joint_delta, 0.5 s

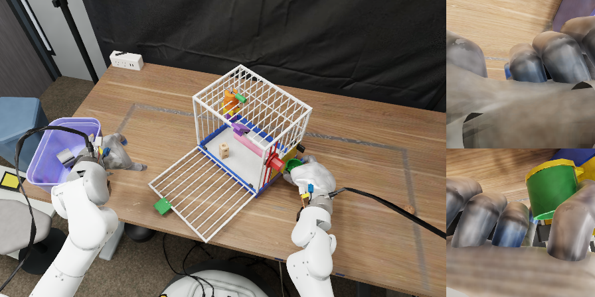R joints -65 -13 -17 -109 -51 -32 4, 586 -155 72, 48 50 -72, -71 70 2, 52, tips -51 -139 220, -56 -212 221, -19 -163 137, 1 -168 131, 22 -172 125. L joints 72 22 7 -142 87 55 -61, 454 311 178, 26 -22 -94, 61 79 -2, 92, tips -53 115 214, -58 226 215, -11 152 137, 10 155 132, 31 158 127. Camera 35 -43 880, 58 12 -80, 21 -98 0

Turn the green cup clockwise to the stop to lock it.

R538698436583399290341479 L500500500500500500500503i500500500r500500500
